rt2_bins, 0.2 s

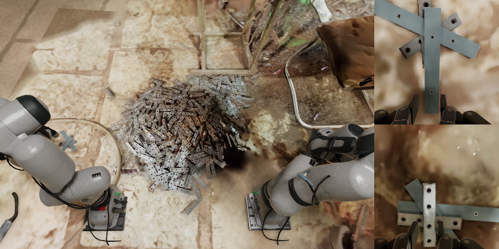R 213 -712 53, 0 0 -100, 89 -45 0, 30. L 244 757 52, 0 0 -100, -42 -91 0, 33. Camera -155 -16 1214, 44 1 -90, 0 -100 -1

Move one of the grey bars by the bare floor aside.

0 129 131 125 128 128 128 169 129 127 123 128 128 128 162
